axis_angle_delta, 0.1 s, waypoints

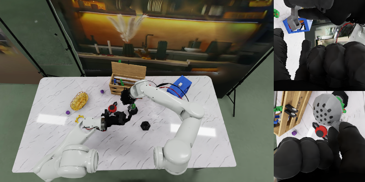R 408 -23 223, -25 -26 -93, -45 -82 35, 8, tips 8 -136 187, 9 -166 189, 10 -130 121, 20 -128 110, 29 -125 98. L 336 9 240, 83 -39 -40, -24 -90 38, 39, tips -49 130 184, -45 190 185, -16 137 116, -2 136 108, 9 134 100. Camera -108 -41 1298, 50 -2 -87, -4 -100 0

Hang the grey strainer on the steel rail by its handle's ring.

right position: 0.0 0.1 0.0; rotation: -0.05 -0.62 -0.78 0.4; gripper: 0.0; index: 0.0 0.0 0.0
left rotation: -0.89 0.39 0.25 0.5; gripper: 4.3; thumb: 0.1 0.1 0.0; index: 0.1 -0.1 0.0
